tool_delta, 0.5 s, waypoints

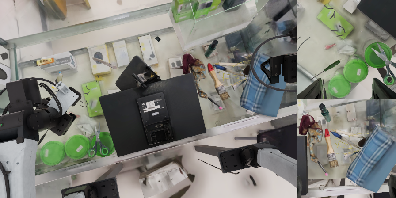R 366 534 204, -9 90 43, 98 1 20, 98. L -269 660 78, 5 97 23, 83 8 -55, 55. Camera 842, 0 98 19, 100 0 0

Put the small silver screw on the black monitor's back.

L519523589486484561480
